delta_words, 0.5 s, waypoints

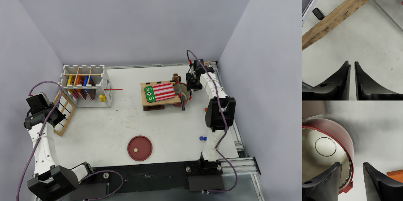R 251 888 582, -3 92 39, 100 3 2, 33. L -473 789 343, -31 81 50, 75 -12 65, 6. Camera 995, -1 87 49, 100 1 0

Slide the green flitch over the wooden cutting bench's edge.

R up 50 near 20 tipnear 4 open 1 L right 70 tipaway 14 ccw 6 tipright 10 open 5
